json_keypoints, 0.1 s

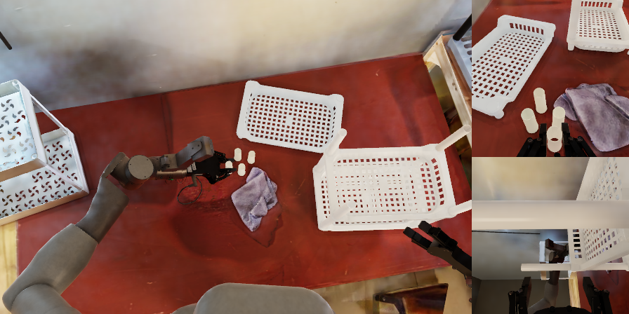R 215 -367 226, 64 76 0, 0 0 -100, 69. L 423 23 59, 15 -85 -50, -98 -18 0, 19. Camera 106 21 1084, 31 -1 -95, -4 -100 0
{"right": {"points": [137.6, -458.5, 225.6, 215.0, -366.8, 270.3, 214.9, -366.6, 181.1]}, "left": {"points": [404.5, 125.6, 118.4, 403.7, 19.8, 58.6, 442.0, 26.6, 58.6]}}

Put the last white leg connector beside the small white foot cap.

{"right": {"points": [137.7, -458.6, 225.4, 215.1, -366.9, 270.4, 215.1, -366.8, 180.7]}, "left": {"points": [404.3, 125.3, 106.5, 410.4, 20.9, 46.3, 434.3, 25.2, 46.2]}}
